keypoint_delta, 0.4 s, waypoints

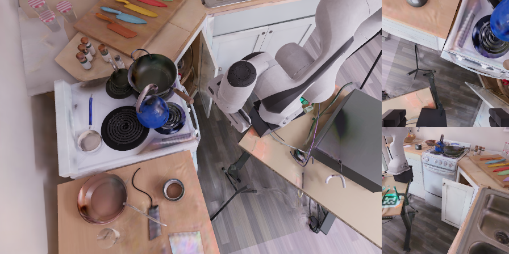R 124 741 357, -1 99 11, -58 -9 81, 78. Camera 1027, 0 93 37, 100 0 0

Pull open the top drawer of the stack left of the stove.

R489579448523488628457465534
